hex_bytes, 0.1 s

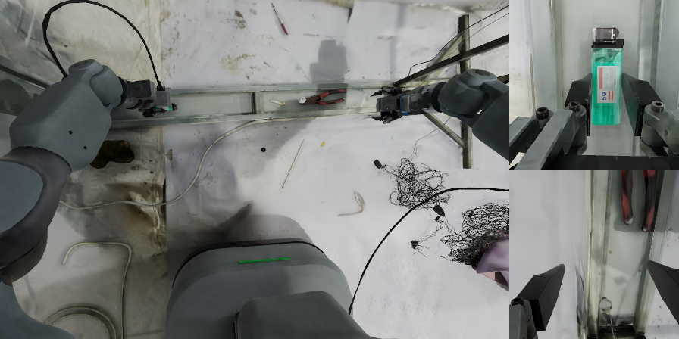R 552 707 199, -3 99 15, -18 -15 97, 73. L -174 826 195, 28 96 9, 9 7 -99, 24. Camera 859, 18 98 -3, 98 -18 0

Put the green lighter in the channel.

8008008008008008004637FA81182E800800800E83
